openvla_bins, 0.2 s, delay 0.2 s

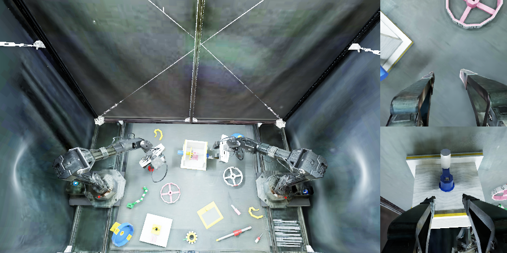R 123 150 1193, -53 35 77, -10 88 -47, 35. L -161 209 1170, 37 63 68, -75 64 -19, 36. Camera 1236, 3 -46 -89

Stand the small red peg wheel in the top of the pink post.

128 128 128 128 128 128 148 124 135 129 134 131 156 149
